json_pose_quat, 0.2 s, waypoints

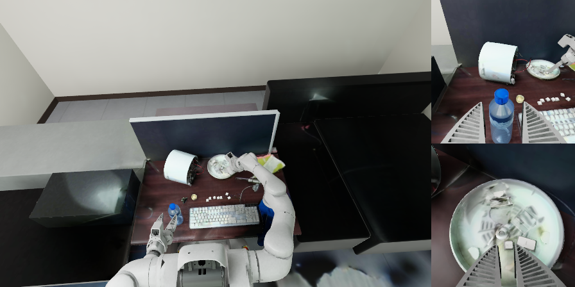R 711 -134 44, 41 29 -87, 58 -82 0, 24. L 311 203 256, 86 -8 -50, -9 -100 0, 61. Camera -127 -43 1339, 65 -2 -76, -5 -100 -3
{"right": {"position": [0.711, -0.134, 0.044], "rotation": [0.078, -0.921, -0.291, -0.245], "gripper": 0.024}, "left": {"position": [0.311, 0.203, 0.256], "rotation": [0.023, 0.866, -0.038, 0.498], "gripper": 0.061}}

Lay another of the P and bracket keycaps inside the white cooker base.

{"right": {"position": [0.687, -0.137, 0.069], "rotation": [0.069, -0.931, -0.281, -0.223], "gripper": 0.029}, "left": {"position": [0.312, 0.203, 0.257], "gripper": 0.062}}
